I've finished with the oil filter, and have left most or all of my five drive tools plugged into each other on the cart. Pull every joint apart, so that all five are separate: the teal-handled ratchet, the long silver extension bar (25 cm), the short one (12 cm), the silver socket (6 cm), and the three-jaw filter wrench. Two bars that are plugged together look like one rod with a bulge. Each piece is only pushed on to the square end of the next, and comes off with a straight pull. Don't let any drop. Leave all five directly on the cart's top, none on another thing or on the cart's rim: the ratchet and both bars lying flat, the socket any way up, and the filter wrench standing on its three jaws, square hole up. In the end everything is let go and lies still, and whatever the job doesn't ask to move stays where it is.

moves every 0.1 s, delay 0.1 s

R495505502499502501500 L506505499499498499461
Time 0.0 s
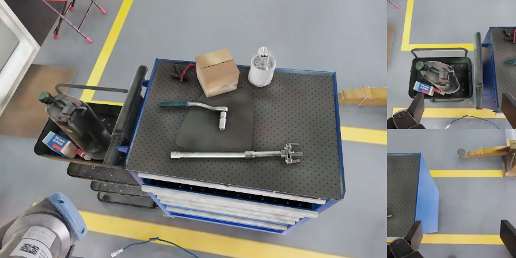C561 R641582298506587548599502485088 L379581346507587549599502483088

R490510503499504501500 L512511499499495499461
R477523507498509503460 L527524497497489498461
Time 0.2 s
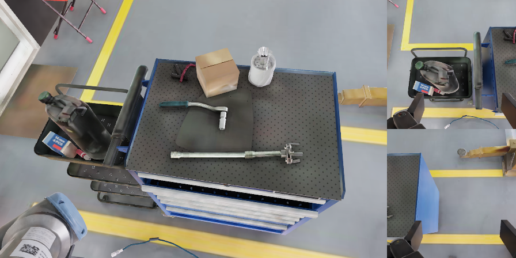C561 R640583298506587548599503483088 L380582346507587549599501485080

R469531510497513503460 L537533495496484497477
R458541514495517505461 L549544493494479495493
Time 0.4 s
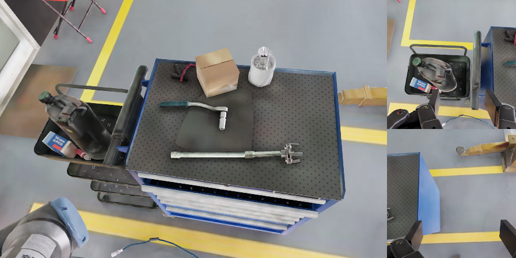C561 R636587300507588547597504477079 L385586345504588548600500492052

R454545515495519505477 L552548493494478495500
R450550516494520506491 L556550493494477494500
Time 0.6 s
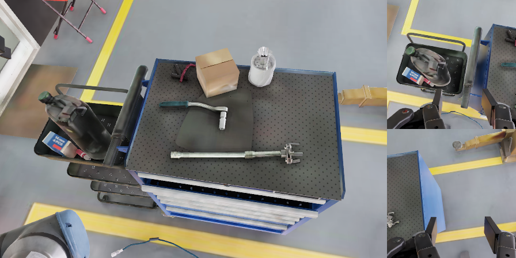C561 R629594302509590543594506467052 L394594344501589545600496505049

R451549515495520506500 L555550493494477495500
R451549516494520506500 L555550493494476494500
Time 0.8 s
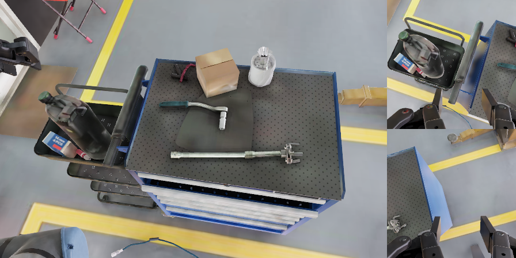C561 R620603305511592539589509455048 L404603343498591542598493520049

R451549516495520506500 L555550494493477495500
R450549516494520506500 L556550493494477494500
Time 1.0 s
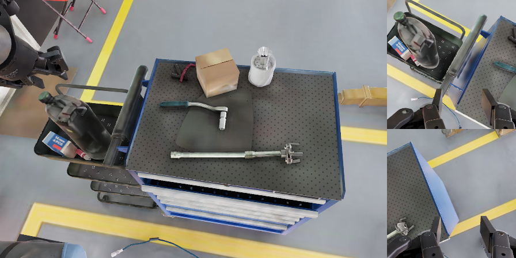C561 R613610307512593535584510446048 L412610342495592538595492531049

R450550515495520506500 L556550493493477495500
R450549515494520506500 L556550492494476495500
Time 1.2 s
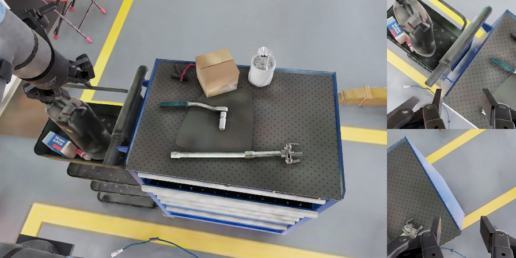C561 R602621311512595530574511433048 L424622340493594533587490548049

R450550516495520505500 L555550493493476495500
R450549516494520506500 L556549494494477495500
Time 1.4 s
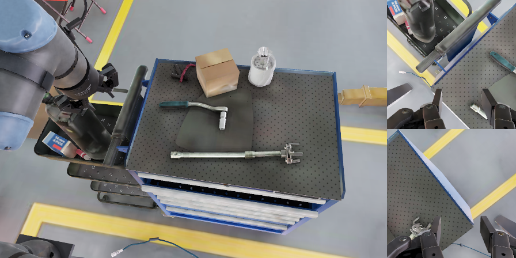C561 R593630313512596525564511424048 L435631339492596527578489561049

R449548516495520506500 L556549494494477494500
R450547516495520506500 L557549494494477494500
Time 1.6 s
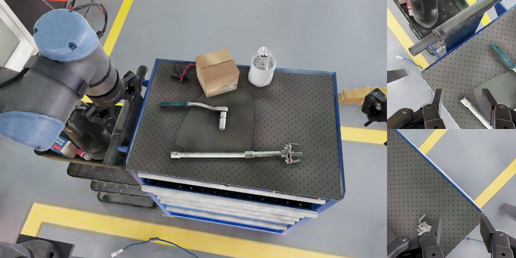C561 R584639316512597520554510416048 L444640337491597522568490572049

R450548516495520506500 L556549493494476494500
R450548516495520506500 L557549494494477495500
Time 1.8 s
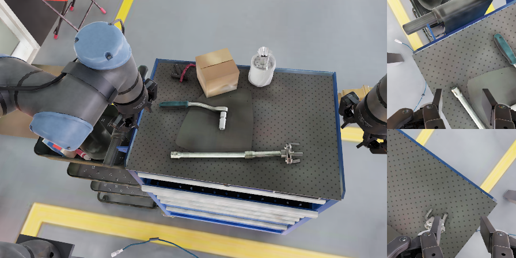C561 R577645318511598516545510411048 L452647336492598519560490580049

R449548516494520506500 L557549493494477495500
R449548516494520506500 L557549494494477495500
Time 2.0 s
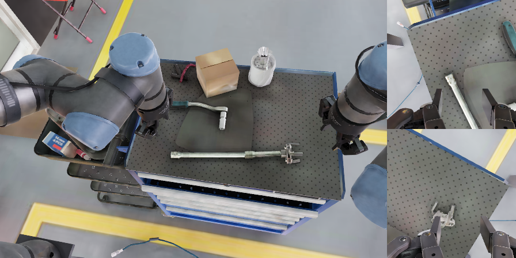C561 R566656322508599511530508405048 L465658335493599512544492590049

R449548516494521506500 L557549493494476494500
R454545515496519505500 L553546494494478495500
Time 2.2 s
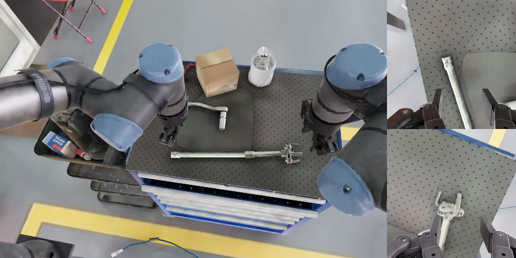C561 R557665325505600506517505402048 L475667334495600507530494595049

R457540514496517505500 L549543494494480495500
R470529510497511504500 L536531496496486497500
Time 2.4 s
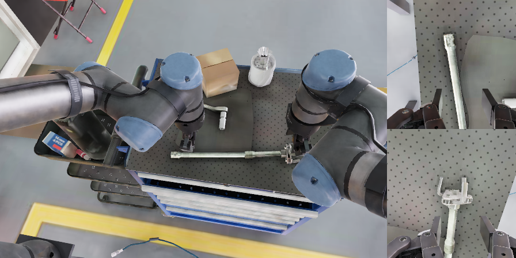C561 R551671327503600503507503400048 L482673333497600504519496598049

R478520506497508503500 L525522497498490497500
R491509503499503501500 L511509499499496499500
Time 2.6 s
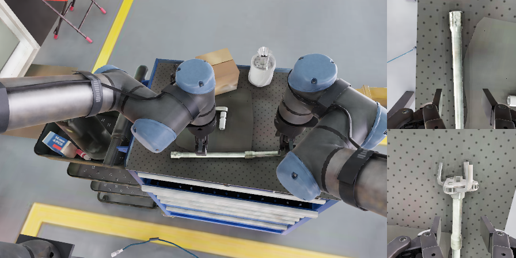C561 R544678329500600501498501400048 L491681332499600500507500600049

R495504502 L505504500
hold
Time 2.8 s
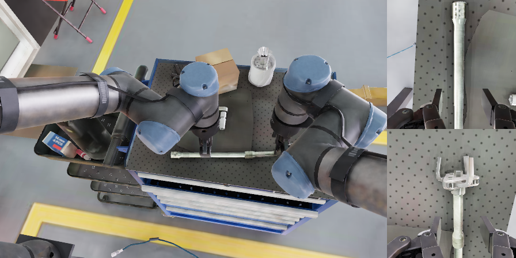C561 R542680330500600500496500400048 L493683331500600500504500600049

hold
hold
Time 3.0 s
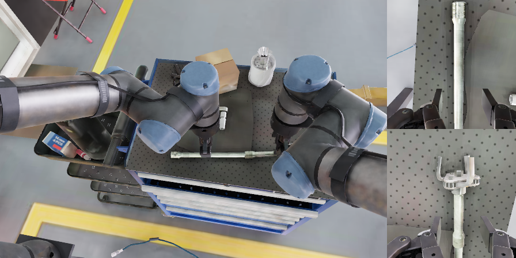C561 R542680330500600500496500400048 L493683331500600500505500600049

R499504500 L500505500
R499509500 L500510499
R499520500 L499521499
R500529499 L498529498
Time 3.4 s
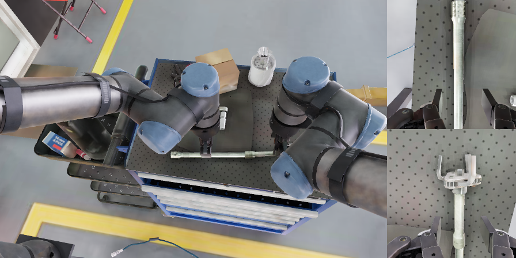C561 R541681330500600500496500400048 L493685332500600500505500600049

R500534499 L498534499
R500533499 L499533499
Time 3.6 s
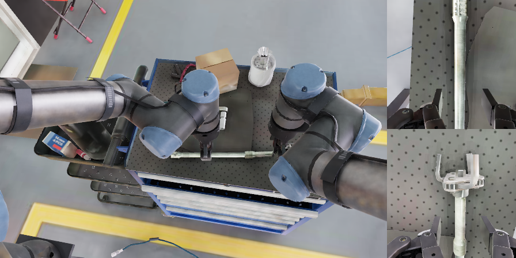C561 R541687330500600500496500400048 L493690331500600500505500600049

R500527499 L499527500
R501522499 L499522499
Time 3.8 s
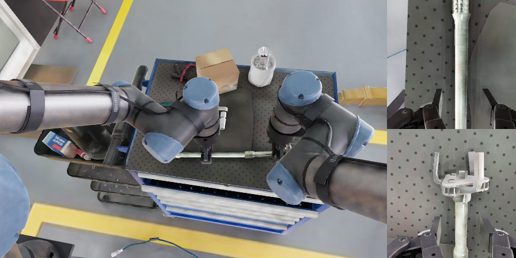C561 R541691330500600500496500400048 L493694331500600500505500600049

R501513499 L499513500
R501509499 L499509500
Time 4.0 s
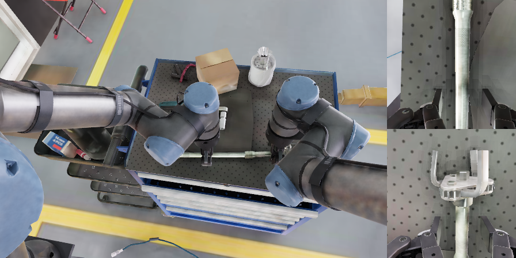C561 R541695330500600500496500400048 L493699331500600500505500600049

R501503499500500499472 L499502500500499500472
R501501499500500499472 L499500500500499500472
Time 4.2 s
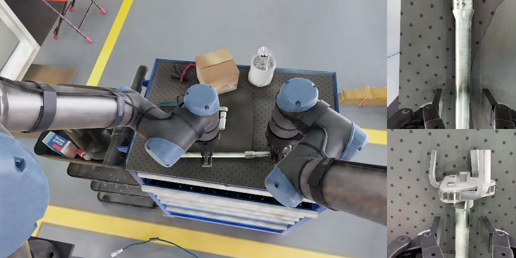C561 R541697330500600500496500400048 L492700331500600500505500600048

R500500499500500500460 L499499500500499500460
R500499500500500500468 L499499500500500500469
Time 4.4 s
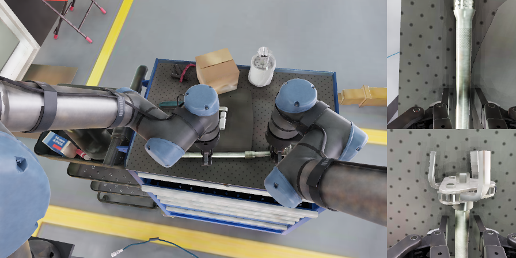C561 R542697330500600500496500400026 L492701331500600500504500600026

R500499500500500500481 L500499500500500500480
R500499500500500500484 L500499500500500500484
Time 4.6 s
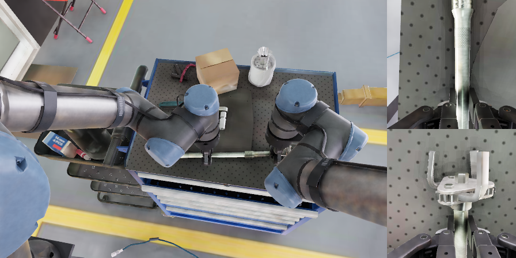C561 R541697330500600500496500400016 L492701331500600500504500600017

R500499500500500500484 L500499500500500500484
R500499500500500500484 L500499500500500500484
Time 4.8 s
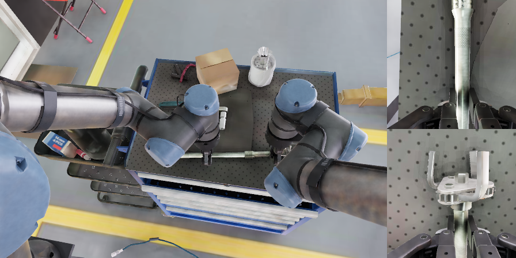C561 R541697329500600500496500400016 L492700331500600499504501600017

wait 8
R500499501500500501490 L500498501
R500498501 L499496501501500501490
R500497500500500503490 L499493500501500502490
R500497500500500504490 L498492500500500504490
